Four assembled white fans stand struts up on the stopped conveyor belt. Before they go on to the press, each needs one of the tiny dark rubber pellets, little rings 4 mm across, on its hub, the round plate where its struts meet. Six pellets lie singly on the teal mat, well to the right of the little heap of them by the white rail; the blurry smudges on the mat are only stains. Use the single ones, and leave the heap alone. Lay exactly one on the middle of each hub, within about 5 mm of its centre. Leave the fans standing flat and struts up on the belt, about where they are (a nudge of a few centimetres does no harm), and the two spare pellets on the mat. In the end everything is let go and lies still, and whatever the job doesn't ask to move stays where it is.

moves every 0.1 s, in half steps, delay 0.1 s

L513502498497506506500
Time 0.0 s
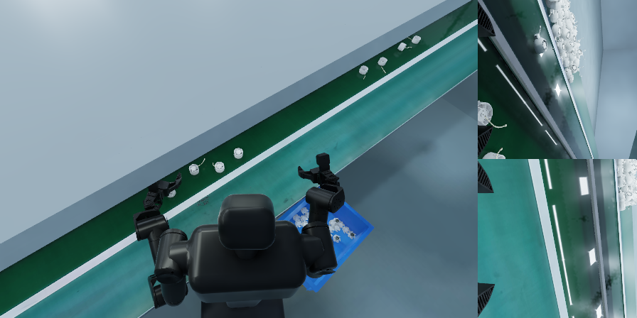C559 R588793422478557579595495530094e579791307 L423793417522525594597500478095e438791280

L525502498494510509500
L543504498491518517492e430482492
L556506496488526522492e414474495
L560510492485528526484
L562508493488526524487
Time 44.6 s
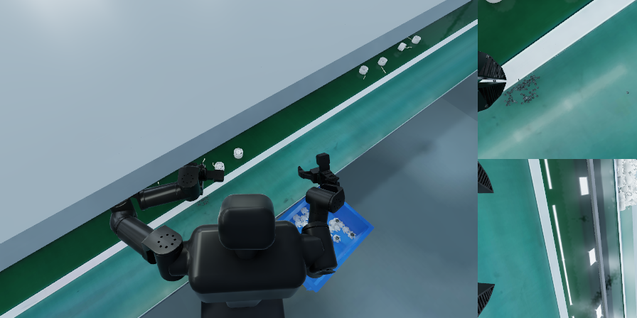C559 R588793422478557579595495530094e579791307 L457811390500600501501501400002e396743341

L422496517502482500498e466480465
L451494514502488500498
L451498512502488500498
L439504511500486500498
L422504515500482500498
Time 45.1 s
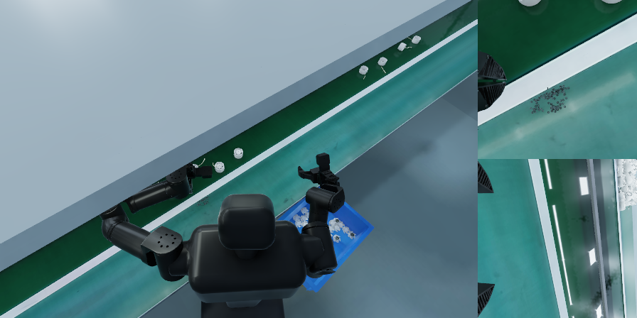C559 R588793422478557579595495530094e579791307 L443811393500600501513501401002e391740335

L450502509500488500498
L450502509502488500498
L443506512502486500498
L437506511500484500498
L450506509500488500498
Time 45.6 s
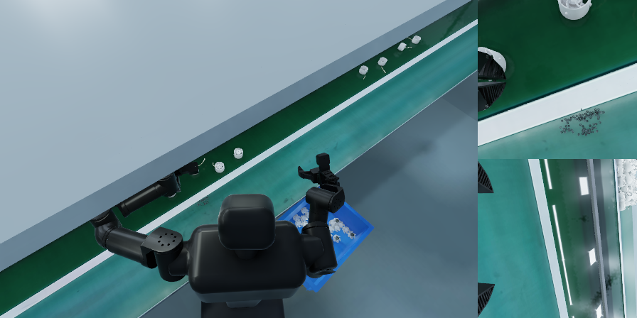C559 R588793422478557579595495530094e579791307 L428813395500600501525501403002e386738329

L456506508502490500498
L464504506500492500498
L471504505
L477502506502496500498
L479502504
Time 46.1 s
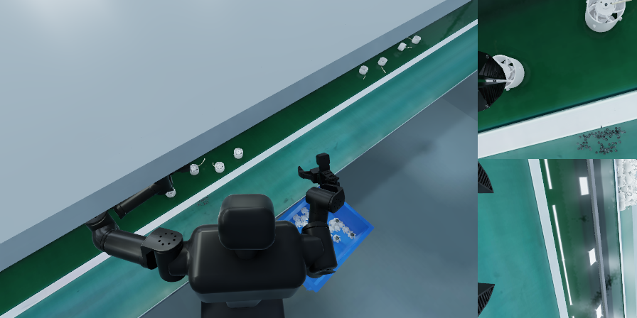C559 R588793422478557579595495530094e579791307 L420814397501600501531501405002e385738326

L481502503
L481502503
L485502503
L487502504
L487502504
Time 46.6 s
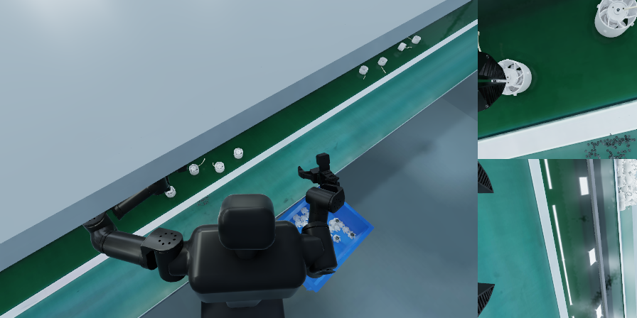C559 R588793422478557579595495530094e579791307 L416815397501600501532501405002e384737324

L489500502
L494498501
L496498501
L496498501
L496498501
L496498501
hold
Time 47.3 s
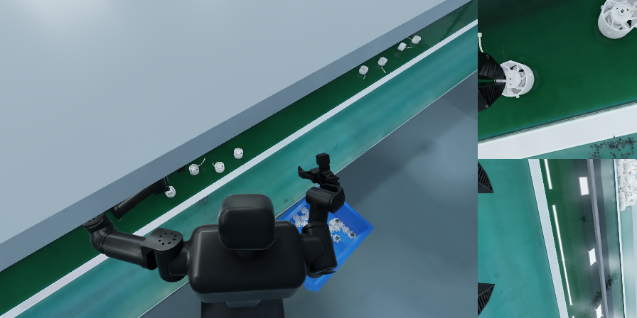C559 R588793422478557579595495530094e579791307 L415815398501600501532501405002e384737324

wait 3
L504504503
L508510503
L508508503
L508508501
L509512504
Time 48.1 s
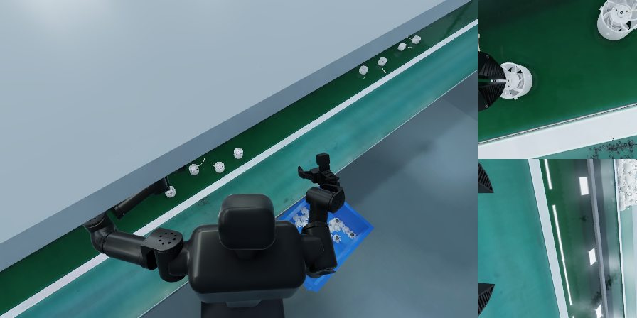C559 R588793422478557579595495530094e579791307 L415816398501600502532502405002e384738324

L508510501
L506510501
L506514501
L506512501
L504510499
